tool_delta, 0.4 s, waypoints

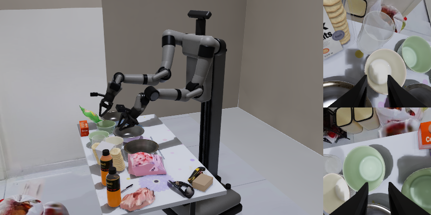R -353 673 1719, -41 82 -40, -25 32 91, 26. L -217 669 1529, -70 71 -8, -41 -31 86, 26. Base. Camera 828, 0 34 94, 100 0 0

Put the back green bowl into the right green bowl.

R500500500500500500501 L500500500500500500499 B520500500
